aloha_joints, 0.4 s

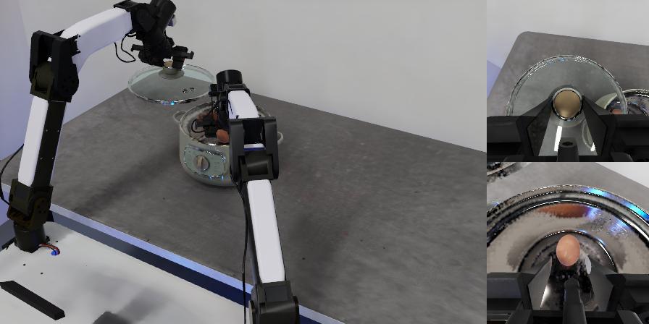R joints 40 145 137 -40 -1 0, 503 110 87, 49 42 -76, 64 -77 -2, 52. L joints -5 115 118 -53 -10 -11, 529 294 226, 62 13 -78, 19 -98 -1, 45. Camera -586 -576 842, 72 42 -55, 50 -86 0
[-0.082, 2.000, 2.065, -0.932, -0.171, -0.191, 0.51, 0.701, 2.525, 2.391, -0.690, -0.015, -0.003, 0.59]

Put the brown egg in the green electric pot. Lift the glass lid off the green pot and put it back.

[-0.089, 1.994, 2.064, -0.926, -0.181, -0.197, 0.40, 0.708, 2.324, 2.232, -0.716, 0.010, -0.006, 0.59]
